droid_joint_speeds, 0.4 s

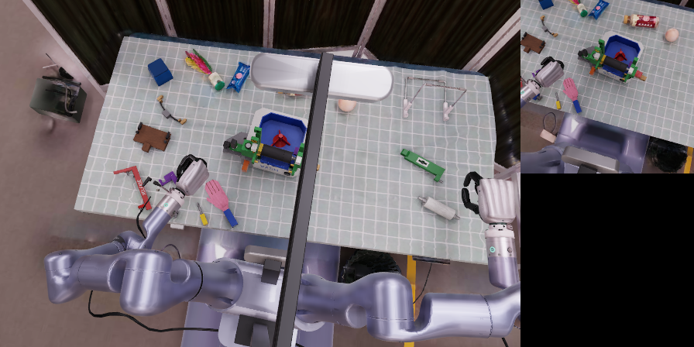R joints 9 -50 -4 -84 -88 92 19, 325 -472 270, 41 56 -72, 84 8 54, 4, tips -24 96 102, -45 103 130, -41 79 80, -55 82 68, -71 77 58. L joints 3 -90 -22 -87 117 48 90, 346 296 74, 54 43 -72, 61 -79 -2, 39, tips 11 98 125, 30 126 150, 33 77 94, 46 80 80, 63 78 73. Camera 20 15 1177, 28 4 -96, 14 -99 0

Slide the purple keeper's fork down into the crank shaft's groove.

[0.00, 0.00, 0.00, 0.00, 0.00, 0.00, 0.00, 0.96, 0.000, 0.000, 0.000, 0.000, 0.000, 0.000, 0.000, 0.000, 0.000, 0.000, 0.000, 0.000, 0.000, 0.000, 0.000, 0.32, -0.49, 0.21, 0.76, 0.41, 0.73, 0.13, 0.64, 0.000, 0.000, 0.000, 0.000, 0.000, 0.000, 0.000, 0.000, 0.000, 0.000, 0.000, 0.000, 0.000, 0.000, 0.000]
